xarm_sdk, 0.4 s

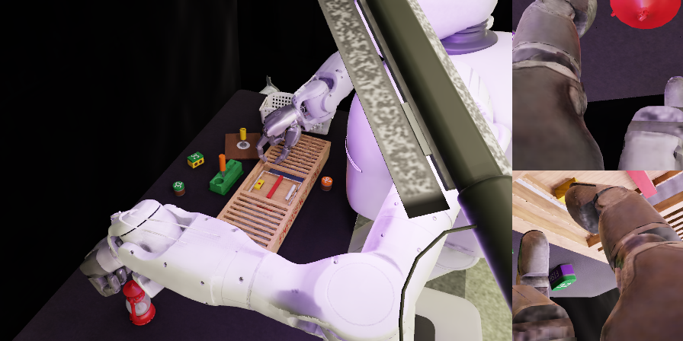R 385 -47 95, 2 36 -93, -98 -19 -10, 21, tips -45 -80 198, -44 -109 198, -26 -77 96, -5 -81 91, 14 -87 80. L 483 470 148, -1 -4 -100, 91 42 -3, 59, tips -49 61 200, -48 131 199, -22 72 103, -2 75 100, 16 82 88. Camera 82 756 804, 30 -69 -66, -91 -40 1
right.set_servo_cartesian([385.3, -47.4, 95.3, -174.1, 20.4, -76.9])
right.set_gripper_position(192)
right.move_thumb(-45.4, -79.7, 197.6)
right.move_index(-44.2, -108.5, 197.7)
right.move_middle(-25.6, -77.0, 96.2)
right.move_ring(-5.2, -81.2, 91.4)
right.move_little(14.0, -86.7, 80.5)
left.set_servo_cartesian([483.2, 469.5, 148.0, -178.5, 2.0, 115.1])
left.set_gripper_position(537)
left.move_thumb(-48.9, 61.2, 199.8)
left.move_index(-48.2, 130.5, 199.0)
left.move_middle(-21.9, 71.9, 102.9)
left.move_ring(-2.0, 75.2, 100.1)
left.move_little(16.1, 82.3, 87.6)

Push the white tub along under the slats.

right.set_servo_cartesian([346.6, -40.1, 94.6, -180.2, 24.1, -85.9])
right.set_gripper_position(181)
left.set_servo_cartesian([483.4, 469.5, 148.2, -178.6, 2.1, 115.1])
left.set_gripper_position(552)
left.move_thumb(-48.7, 61.6, 199.8)
left.move_index(-47.9, 129.8, 199.0)
